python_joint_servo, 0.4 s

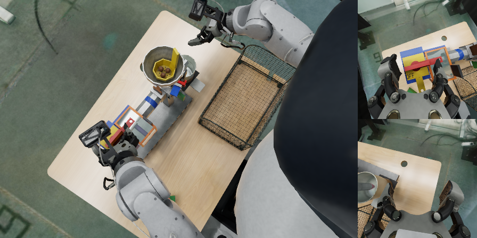R joints -93 -71 105 -98 -68 -26 39, 447 -345 208, 76 23 -61, 27 -96 -2, 121. L joints 89 -87 -74 -116 87 -4 -57, 441 103 294, 71 -27 -64, -35 -94 1, 86. Camera 220 101 1107, 11 -17 -98, -84 -54 0
right.servo_j([-1.630, -1.234, 1.828, -1.719, -1.183, -0.451, 0.676])
right.gripper.move(0.121)
left.servo_j([1.551, -1.526, -1.287, -2.031, 1.515, -0.076, -0.998])
left.gripper.move(0.086)

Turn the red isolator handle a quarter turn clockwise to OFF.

left.servo_j([1.549, -1.528, -1.284, -2.002, 1.521, -0.075, -0.969])
left.gripper.move(0.045)
